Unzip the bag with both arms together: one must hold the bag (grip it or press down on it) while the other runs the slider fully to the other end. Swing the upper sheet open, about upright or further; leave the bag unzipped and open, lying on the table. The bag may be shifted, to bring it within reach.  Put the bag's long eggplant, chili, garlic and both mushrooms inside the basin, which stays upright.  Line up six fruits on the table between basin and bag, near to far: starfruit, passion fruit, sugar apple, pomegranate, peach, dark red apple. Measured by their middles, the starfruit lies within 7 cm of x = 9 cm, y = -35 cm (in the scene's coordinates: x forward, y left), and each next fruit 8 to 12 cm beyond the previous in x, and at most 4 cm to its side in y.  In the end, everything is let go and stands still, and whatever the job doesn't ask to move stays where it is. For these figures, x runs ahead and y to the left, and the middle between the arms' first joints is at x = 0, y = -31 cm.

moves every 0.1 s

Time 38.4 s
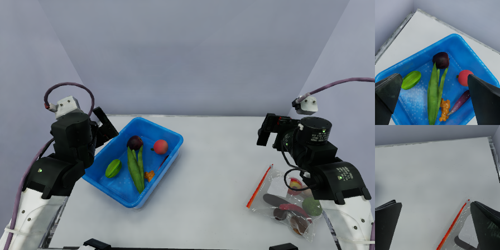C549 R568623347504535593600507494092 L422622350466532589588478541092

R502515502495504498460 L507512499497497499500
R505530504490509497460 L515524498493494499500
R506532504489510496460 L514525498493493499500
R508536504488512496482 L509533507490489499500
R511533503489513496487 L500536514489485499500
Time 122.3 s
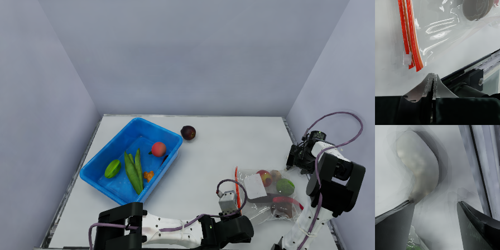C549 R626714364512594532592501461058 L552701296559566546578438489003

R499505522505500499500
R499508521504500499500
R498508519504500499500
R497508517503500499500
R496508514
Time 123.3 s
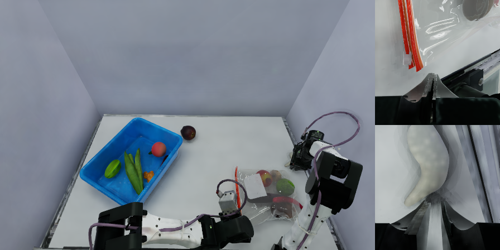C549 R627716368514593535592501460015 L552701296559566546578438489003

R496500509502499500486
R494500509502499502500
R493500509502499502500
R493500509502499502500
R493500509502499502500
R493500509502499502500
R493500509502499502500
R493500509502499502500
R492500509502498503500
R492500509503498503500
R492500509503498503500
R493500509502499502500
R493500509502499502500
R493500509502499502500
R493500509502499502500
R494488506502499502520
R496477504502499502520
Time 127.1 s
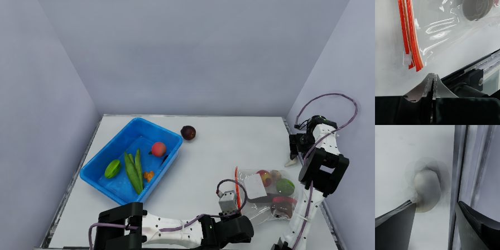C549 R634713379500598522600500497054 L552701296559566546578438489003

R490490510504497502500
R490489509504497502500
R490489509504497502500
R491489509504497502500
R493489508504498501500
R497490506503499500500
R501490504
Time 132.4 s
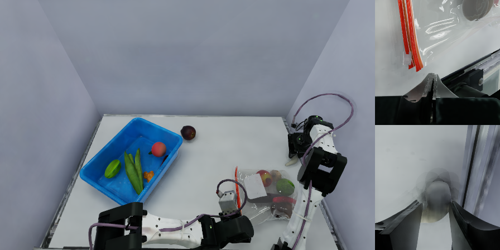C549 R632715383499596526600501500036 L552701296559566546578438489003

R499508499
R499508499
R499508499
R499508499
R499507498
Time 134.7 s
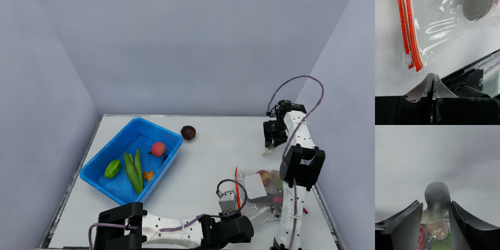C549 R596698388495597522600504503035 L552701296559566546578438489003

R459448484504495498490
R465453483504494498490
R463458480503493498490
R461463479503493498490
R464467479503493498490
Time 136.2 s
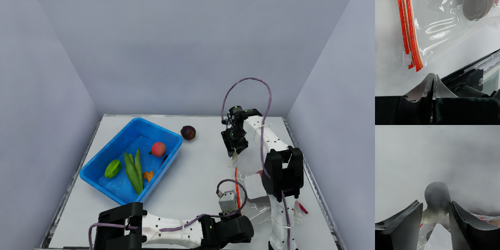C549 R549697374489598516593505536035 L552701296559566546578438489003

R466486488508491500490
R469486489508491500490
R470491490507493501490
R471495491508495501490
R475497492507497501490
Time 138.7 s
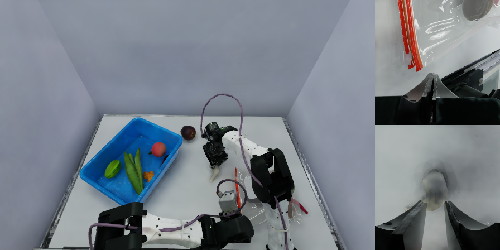C549 R530710367489598519591502542025 L552701296559566546578438489003

R533465504495523500500
R538468503494526500500
R537470503494526500500
R535475501492526499500
R535479499491526499500
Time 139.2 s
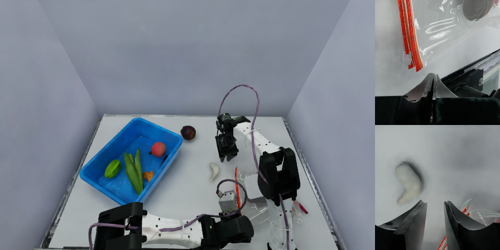C549 R541702370493598517599504514024 L552701296559566546578438489003

R526484497492519499500
R525489494491517499500
R523491493491516499500
R522490496492516499500
R518490496494512499500
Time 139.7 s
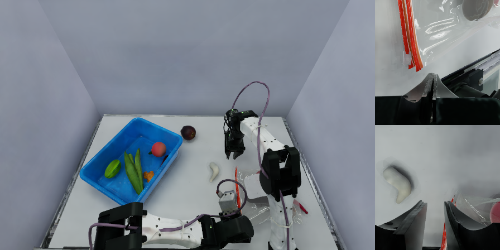C549 R548699372497599512600504494024 L552701296559566546578438489003

R517490495494511499500
R515490495495509499500
R515490496495509499500
R517491497495510499500
R517491497495510499500
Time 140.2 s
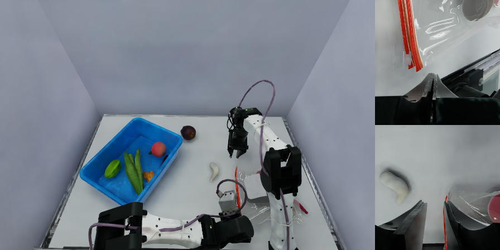C549 R552698372498599510599504484024 L552701296559566546578438489003

R517491496495510499500
R514492495495507499500
R511492495496505500500
R509493495496503500500
R507493495497502500500
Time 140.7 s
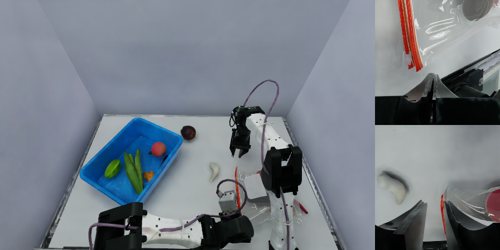C549 R554697372499600508598503478024 L552701296559566546578438489003

R507493495497502500500
R506493495497502500500
R506494496
R504497497
R501499497
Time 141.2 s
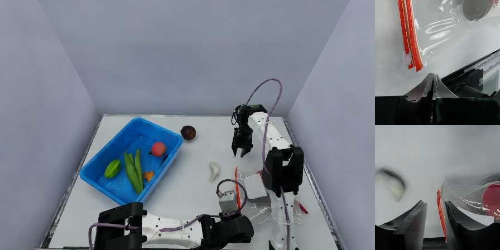C549 R556695372499600506597502476024 L552701296559566546578438489003

R499501498
hold
R498500501
R498500502
R498500502
R498499502
R498500501
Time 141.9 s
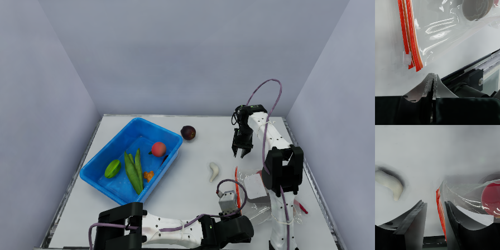C549 R556696371499600505597502476024 L552701296559566546578438489003

hold
hold
hold
R500511499501500500476 L502508498500500497500
R501522498500500500476 L504515495500500494500
R502533497500500500485 L505523493499499491500
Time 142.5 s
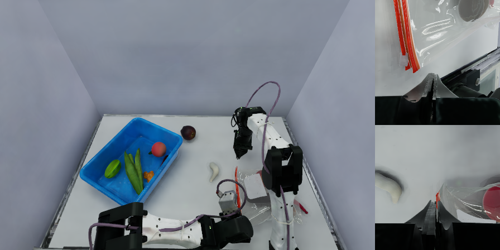C549 R556700370499600503597501476000 L553701296562563547575435489003

R502534498 L504531493499499491500
R501525501503500500500 L504531496499499493500
R500517501504500500500 L504528499499499496500
R499507497505500500500 L503520506
R498503490504500500500 L502515512
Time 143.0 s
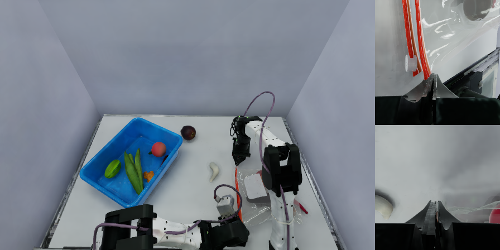C549 R556711368499600501597501476000 L554708295566559547570430490003

R498497484504500500500 L501515517
R498489485506500501500 L500517520
R497478491507500501500 L499511518
R497472490504500500500 L498502517
R498470487 L498494517
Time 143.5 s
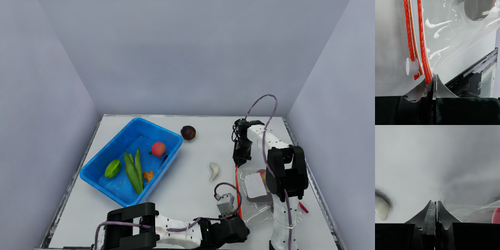C549 R557710366499600507597503475000 L555709297567560544570429491003

R498469484 L498488514
R500464485 L500480514
R502457485 L502471514
R503454485 L504464515503499500500
R505453485 L504460514503499499500
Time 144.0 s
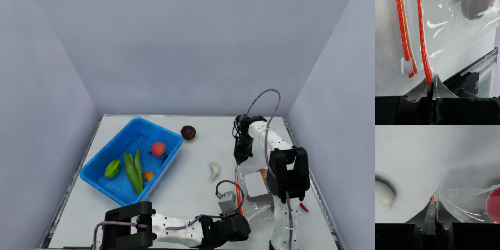C549 R557703366499600507597503474000 L556705297566562544571430492003

R506454485 L504460513503499499500
R507456484 L502463513503499500500
R507465495497498500500 L496472500503499500500
R508474506497498500500 L490480487503499501500
R504482507499497497500 L474487487502498501500
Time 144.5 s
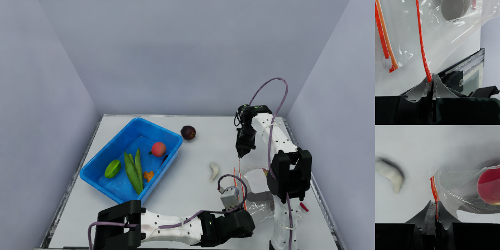C549 R557690369498599510597504475000 L556694297567559545570429491003

R500496505500496493500 L460494488
R496503498501495490500 L449501491
R498501497501496490500 L462501498
R492498497505495488500 L472487498501499501500
R491497496507495486500 L478474498502499502500
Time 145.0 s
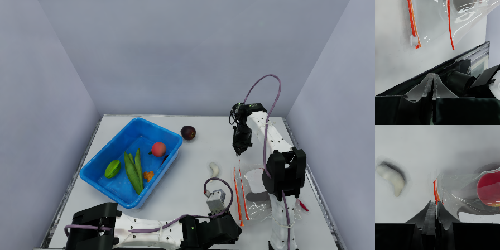C549 R554690370505599511598497480000 L543692294566560545571430490003

R491496496509495485500 L474471496502499504500
R491492494512495484514 L464473500501498507540
R492485494516495484507 L457479504501498509540
R496481494518496484506 L455486506501498510540
R498481493519496484500 L451492508502499513527
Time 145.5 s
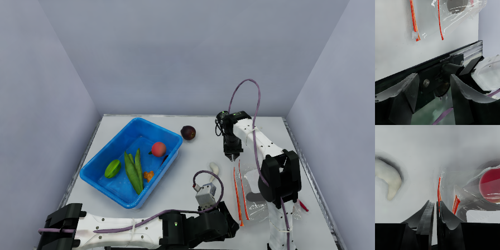C549 R548693365521596518598481488005 L533678294564560547572431491051

R501485492519496484500 L447499513502498516522
R503488490518497485500 L445506516502498518511
R504489489518497484500 L443510516502498519500
R503488489519497485500 L442511516502499519500
R503488488519496485500 L444512515502500518500
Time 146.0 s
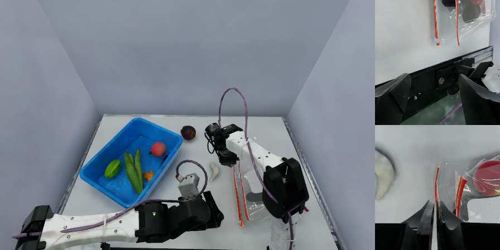C549 R545694357534588532594466493005 L517672300556566551579439492067

R503488487520496485500 L443513515502500518500
R504488487520496484500 L444514514501501518500
R504488488520497485500 L446514512500502517500
R504489487520497485500 L446514512500502517500
R504489487520497485500 L447514511499503516500
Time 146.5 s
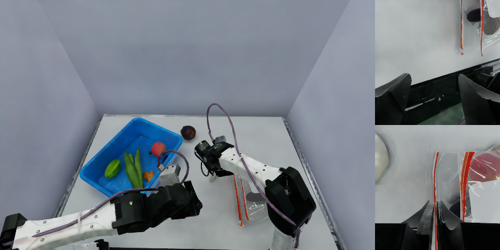C549 R543695349544577546588452497005 L500670308546569556586449494067

R505488487520497485500 L449515510499503516500
R506486493517499489500 L449514510498503516500
R507485500514501493500 L449514509498504516500
R509484505511502496500 L451514508498504516500
R510485505510502497500 L450513508498504516500
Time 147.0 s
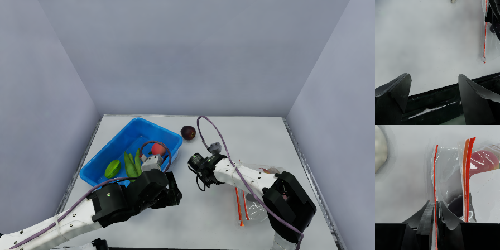C549 R542695345549568555583444496005 L482668315537572559591458495067

R509486504508502497500 L451513507497505515500
R509487503508502498500 L452513507497505515500
R508488502506502498500 L453512507497505514500
R506492501504501498500 L454512506496506514500
R504497501 L456511506496506514500
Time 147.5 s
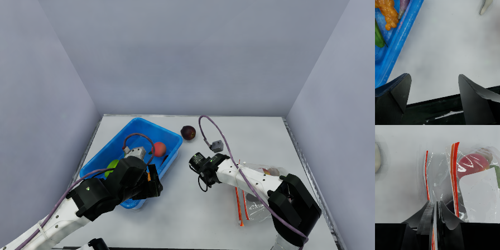C549 R544692346550563559582444491005 L465668322526575561595469497067

R502501500 L456510507496506513500
R501502500 L458507507497506512500
L460504507497506511500
L461502509498507511500
L461500510498507510500
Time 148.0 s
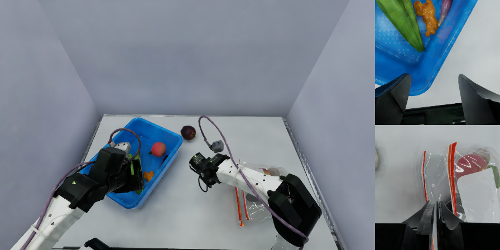C549 R544692346551562559581443490005 L447669327514579560598482501067

L463498512499507509500
L463498515500507509500
L464501517500507510500
L466504518499507510500
L467507521500507510500
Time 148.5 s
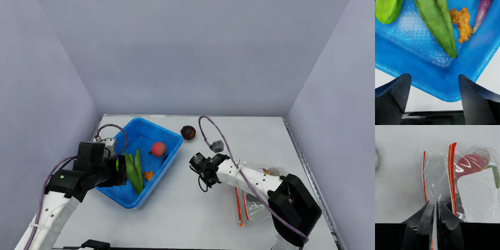C549 R544692346551562559581443490005 L430671332503581559600494502067

L467509525502507510500
L468510527503506510500
L470518528503506509500
L473527528501506509500
L475534526500505508500
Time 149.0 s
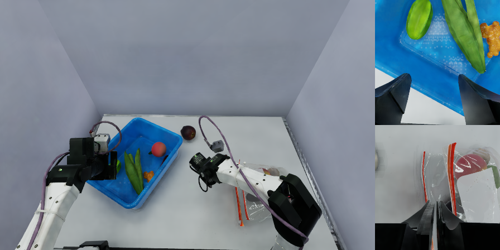C549 R544692346551562559581443490005 L418675340494579561600506502067

L478539526500505507500
L481540526501504507500
L484539525502503506500
L489529520502503505500
L490525518503502505500
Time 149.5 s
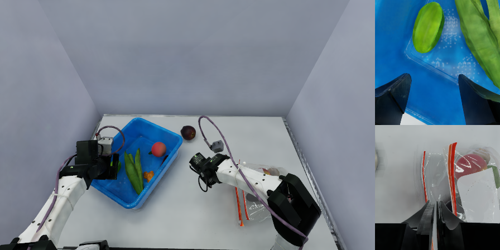C549 R544692346551562559581442490005 L413687347491579561599512499067

L492522515503501505500
L493524513502501504500
L494525509500501503500
L496522508499501503500
L496519507
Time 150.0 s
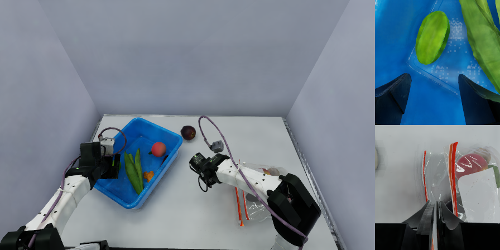C549 R544692346551563559581443491005 L411692351488576563599516500067

L497519506
L498519504499502502500
L499520503499502502500
L499519502498502502500
L500516501498502502500
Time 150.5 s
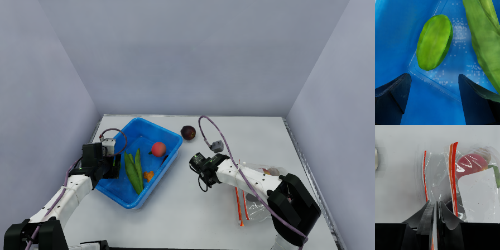C549 R544692346551563559581443491005 L410695353486575564598518501067

L500513500498502501500
L500512499
L500512498498502501500
L502512498497502501500
L502511497497502500500
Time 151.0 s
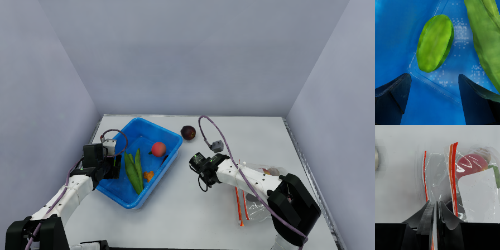C549 R544692346551563559581443491005 L410697353485576564598519500067

L501507499
L500503499
hold
hold
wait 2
R501509498500495493500 L498511509
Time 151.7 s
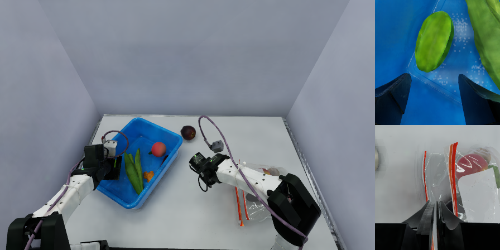C549 R544692346551563559581443491005 L409698353486576563598519499067

R502519496499491486500 L496521519
R515524495499491486500 L495528524
R529525494499493487500 L494528526
R538511496502496493500 L493519527504500500500
R540495500505498498500 L493514530505500500500
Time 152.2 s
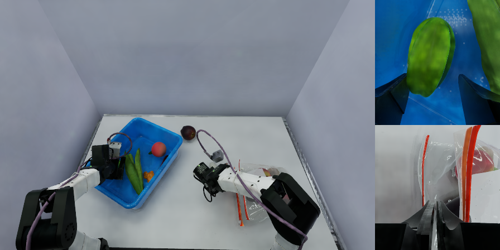C549 R552702343554561558574433501005 L409711358486579559598519498067

R534470503508499504500 L493508525505500500500
R524456502508498507500 L493501522505499500500
R515459499505497507500 L494496517505499500500
R515463495502496507500 L495497512503499499500
R518466493500496506500 L495497509
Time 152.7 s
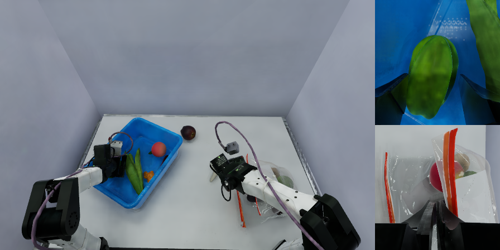C549 R561688344548559564580440495005 L408713363486577563598520498067

R518470493499497505500 L495497506
R520466494500496504500 L496497505
R522465496501495502500 L496497505
R520469497501495501500 L496497505
R524468499503495502500 L496497505500499500460
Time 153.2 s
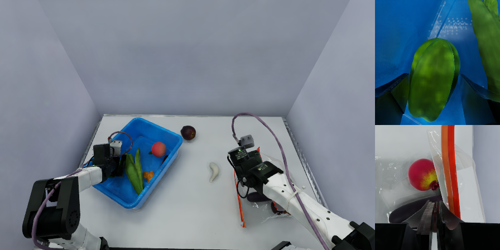C549 R570675343545560566583444494005 L408713364486576563598519499063

R526468501504494504500 L497497503500499500460
R525472501504494504500 L499497502500500500460
R527471503506493506500 L500497501500500500460
R526472506507491507500 L500497501501500500460
R522476508507491507500 L500497501501500500460
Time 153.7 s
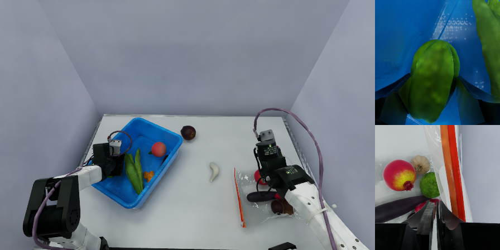C549 R582667342542560568585448494005 L407713364486577562598519499056

R520478509508491509500 L503482502501502500490
R516480511509490511500 L506468503501505500490
R516481512510490512500 L508457504501506500490
R518480513511490512500 L512447503503508500490
R516479514512489512500 L515446500502509500490
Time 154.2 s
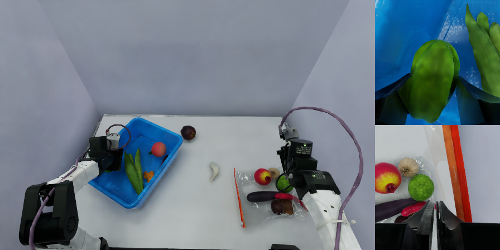C549 R595664341535562570590458492005 L408704366488576563598519496056

R514479515513489512500 L517453495500510500490
R518481515512490512500 L521457491498510500490
R521483516510490512500 L525458488498511500490
R523485517509491511500 L527460487498512500490
R524490517508491509500 L530460484499512500490
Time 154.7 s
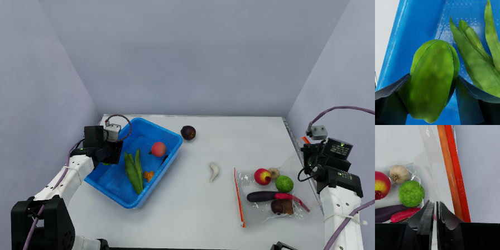C549 R610661342526562574596474489005 L413686366494576565597519487056

R524495516507490508500 L531461481499512500490
R524495515507490506500 L533464480498512500490
R527495516508491503500 L536467477499514500490
R528496517508491501500 L537470474499515500490
R527496516508491499500 L537475472499515500490
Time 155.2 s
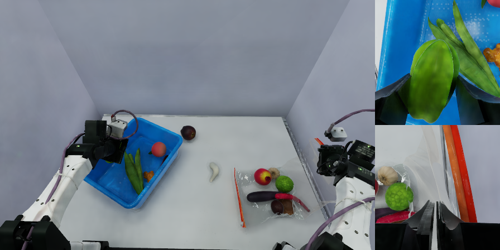C549 R623664342519564574598483490005 L424673360503576565594519473056

R511488504505491499500 L539478470499515499490
R493480491502491499500 L540480470500515499490
R479474482500490499500 L539484470500514499490
R466484482496490501540 L539487468500513500490
R457497485493490503540 L539491467500513500490
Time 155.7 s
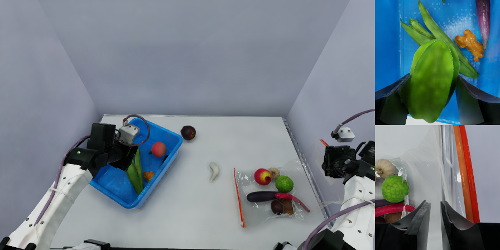C549 R623661338515566573598483495028 L438667350515576563588519457056

R454510490490491505540 L537494468500511500490
R452520496488492506540 L534498468500509500490
R455525498487494505540 L531502467499507500490
R456529499487495505530 L530507466498506500490
R468525498490498505509 L519511473497503501490
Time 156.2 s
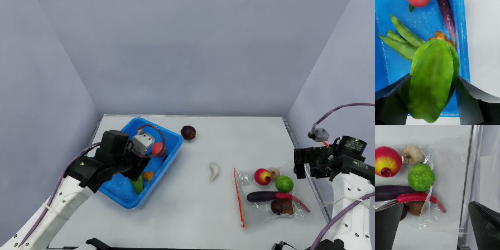C549 R608666338504576564599487509089 L452663339526574561579519442056

R469529499490499505500 L518512473497502501490
R469532502490500505500 L520512473497503501490
R463538504488499506500 L526511469498504501490
R469531504491499505500 L520510474498503501490
R472530505491499505500 L518510475498502501490
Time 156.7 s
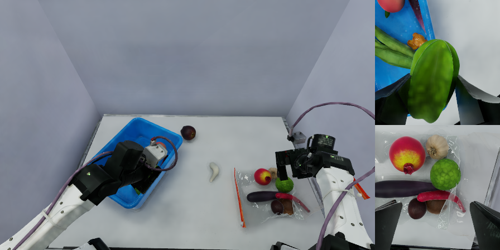C549 R596676339499584554599493514091 L463663330533575558573519434056

R471530506490499505500 L518511475498502502490
R465535508487498506500 L525511470498504502490
R461541510488497506500 L530510467498506502490
R464541510492499505500 L528510468499505502490
R467538511495500503500 L526510471499504502490
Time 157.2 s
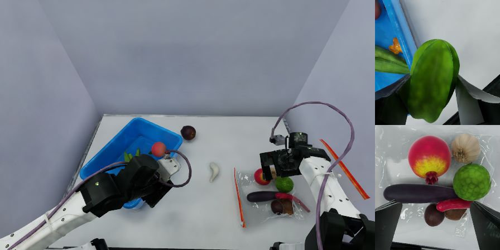C549 R585688342493591540598500518091 L474663318539575553564519426056

R477527508498501502500 L528511472499504502490
R486516507 L530513472499505501490
R493507504502502502500 L529512474500505501490
R495504502502502502500 L530514475501506500490
R495505500 L532517476502507499490
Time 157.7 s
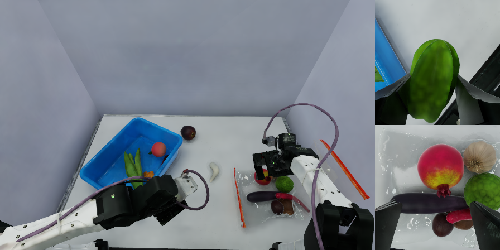C549 R581692344492592539598501518091 L486667306544577545553519417056

R495504499 L532519478502507499490
R497502500 L530527479501507499490
R498499501 L528535480501508500490
R498498501 L525537481501507499490
R498498500 L523541483501508499490
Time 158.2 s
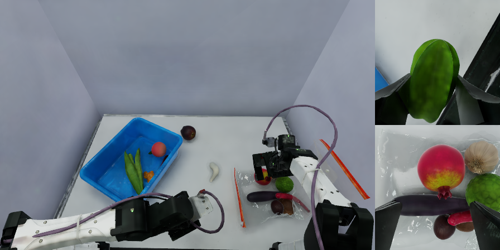C549 R581694344492592539599501516091 L496676298549578539541519411056

R498499499 L522543485502508498490
R498499499 L520543487502508498490
R498499499 L517546488501508498490
R499498499 L515547490501509497490
L513546492501509497490
